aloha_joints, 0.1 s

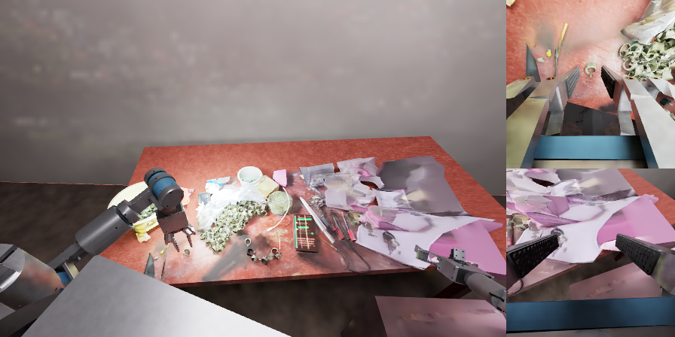R joints 111 -75 -87 -78 19 53 -9, 625 -403 104, 74 0 -68, 2 -100 1, 92. L joints -95 -74 114 -108 -17 104 -72, 381 411 49, 2 0 -100, 69 -72 1, 39. Torso joints 110. Base. Head 21 43. Camera 47 20 855, 69 25 -68, 35 -94 0
[-1.654, -1.284, 1.987, -1.889, -0.301, 1.820, -1.259, 0.42, 1.937, -1.309, -1.516, -1.361, 0.332, 0.926, -0.158, 0.98, 0.110, 0.000, 0.000, 0.000, 0.359, 0.749]

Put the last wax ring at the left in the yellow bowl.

[-1.659, -1.289, 1.998, -1.852, -0.298, 1.803, -1.250, 0.43, 1.937, -1.309, -1.516, -1.361, 0.332, 0.926, -0.158, 0.98, 0.110, 0.000, 0.000, 0.000, 0.359, 0.749]
